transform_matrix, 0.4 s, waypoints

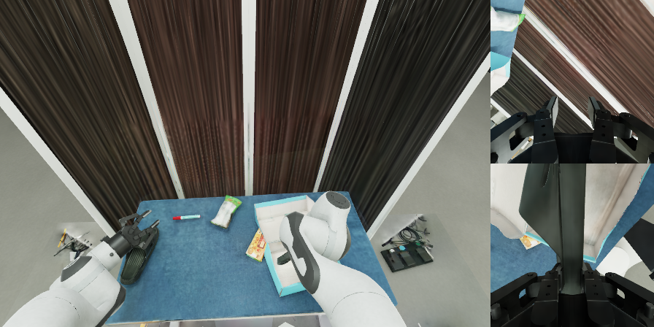R 363 -176 262, -1 22 -98, -80 -59 -12, 15. L 434 355 353, 83 -56 -8, 44 55 71, 38. Camera -42 -16 1154, 69 3 -73, 3 -100 -2
right matrix: 0.599 -0.801 -0.009 0.363 -0.780 -0.586 0.219 -0.176 -0.180 -0.124 -0.976 0.262; gripper: 0.015
left matrix: 0.350 0.440 0.827 0.434 0.624 0.549 -0.556 0.355 -0.699 0.710 -0.082 0.353; gripper: 0.038

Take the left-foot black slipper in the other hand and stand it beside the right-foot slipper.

right matrix: 0.601 -0.799 -0.003 0.360 -0.780 -0.587 0.219 -0.175 -0.177 -0.130 -0.976 0.264; gripper: 0.000
left matrix: 0.338 0.442 0.831 0.433 0.596 0.583 -0.553 0.343 -0.728 0.682 -0.066 0.361
